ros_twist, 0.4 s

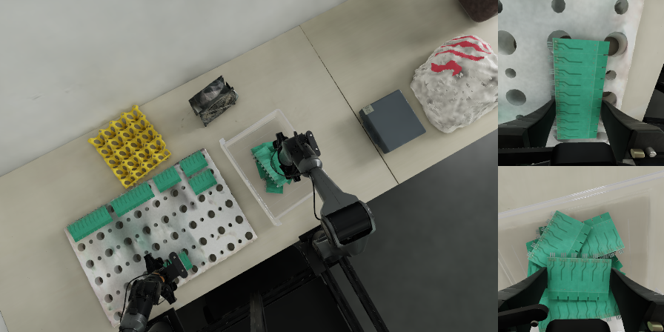R 291 -316 78, 1 2 -100, -99 15 0, 82. L 159 199 51, 5 0 -100, -100 -4 -5, 59. Camera 194 -121 1111, 13 -8 -99, -48 -88 0

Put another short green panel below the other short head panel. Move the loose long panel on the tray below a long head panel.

right_twist: {linear: {x: 0.070, y: 0.111, z: 0.101}, angular: {x: -0.07, y: -0.06, z: 0.50}}
right_gripper: {position: 0.042}
left_twist: {linear: {x: 0.145, y: 0.060, z: 0.090}, angular: {x: 0.00, y: 0.00, z: 0.00}}
left_gripper: {position: 0.018}
